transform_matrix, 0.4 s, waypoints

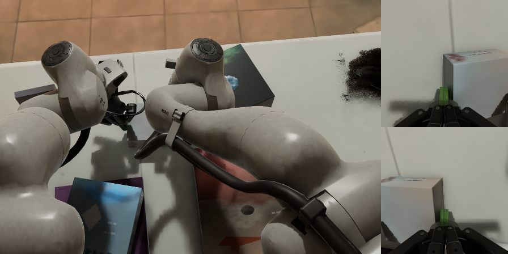R 652 53 36, 2 26 -97, -6 -96 -26, 0. L 659 173 35, -2 -26 -96, -7 -96 27, 0. Camera 127 47 1104, 43 -4 -90, -9 -100 0
right matrix: 0.998 -0.063 0.017 0.652 -0.065 -0.963 0.261 0.053 0.000 -0.262 -0.965 0.036; gripper: 0.000
left matrix: 0.997 -0.071 -0.024 0.659 -0.075 -0.961 -0.265 0.173 -0.004 0.266 -0.964 0.035; gripper: 0.000

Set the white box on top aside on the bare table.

right matrix: 0.998 -0.063 0.021 0.649 -0.066 -0.959 0.274 0.040 0.003 -0.275 -0.961 0.042
left matrix: 0.997 -0.075 -0.026 0.660 -0.079 -0.957 -0.278 0.185 -0.004 0.280 -0.960 0.042
